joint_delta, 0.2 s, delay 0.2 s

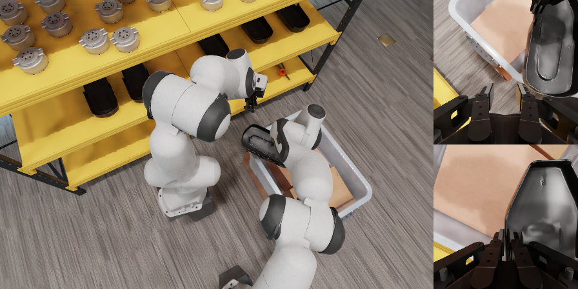R joints 40 50 5 -82 -1 132 55, 520 252 24, -4 4 -100, -83 -55 1, 5. L joints 64 0 -33 -145 -34 144 58, 423 456 134, 23 -25 -94, -69 -72 2, 32. Camera 4 -4 1167, 16 33 -93, 90 -44 0

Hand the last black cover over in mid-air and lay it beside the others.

R501501498504501494501495 L504499498509466441584501
